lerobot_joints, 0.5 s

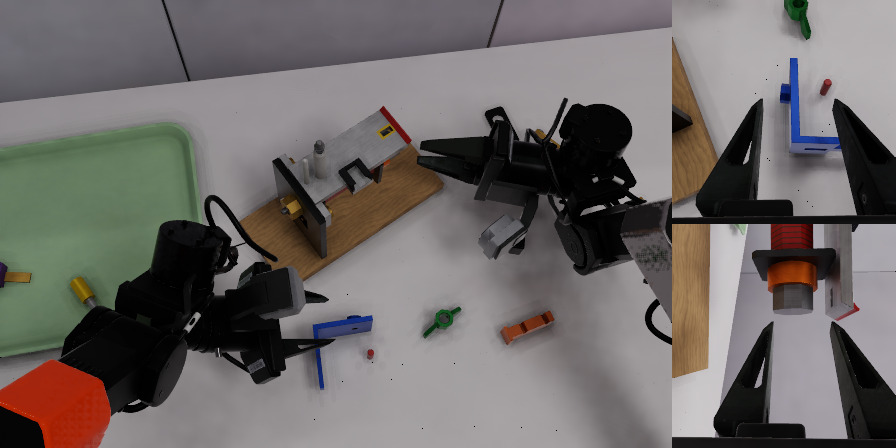R joints 9 130 -59 -66 61 -97, 454 -114 105, 29 96 1, 0 -1 100, 34. L joints -28 108 -56 -5 -46 41, 281 39 75, 3 -86 -50, -100 -3 -2, 42. Camera 71 47 912, 36 -5 -93, -14 -99 0
{"right_j1.pos": 8.9, "right_j2.pos": 130.3, "right_j3.pos": -59.2, "right_j4.pos": -66.1, "right_j5.pos": 61.1, "right_j6.pos": -97.2, "right_grip.pos": 37, "left_j1.pos": -28.1, "left_j2.pos": 108.2, "left_j3.pos": -55.8, "left_j4.pos": -4.8, "left_j5.pos": -46.1, "left_j6.pos": 40.6, "left_grip.pos": 45}

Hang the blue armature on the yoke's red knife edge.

{"right_j1.pos": 8.9, "right_j2.pos": 130.3, "right_j3.pos": -59.2, "right_j4.pos": -66.1, "right_j5.pos": 61.1, "right_j6.pos": -97.2, "right_grip.pos": 36, "left_j1.pos": -30.2, "left_j2.pos": 111.2, "left_j3.pos": -55.2, "left_j4.pos": -10.1, "left_j5.pos": -45.2, "left_j6.pos": 37.8, "left_grip.pos": 30}
